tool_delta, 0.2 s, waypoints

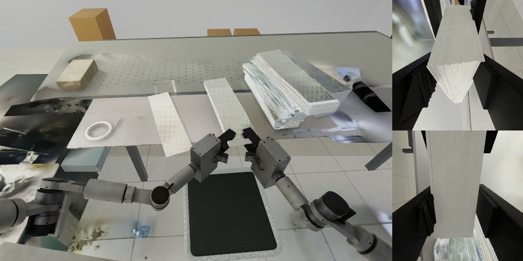R 170 484 434, -35 2 94, 0 -100 2, 40. L 107 482 426, 71 1 70, -2 100 0, 37. Base. Head 8 46. Camera 549, -1 72 69, 100 2 0

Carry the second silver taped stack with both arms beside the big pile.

R488497499500498499460 L505503511500502500463 B500500500 E500499
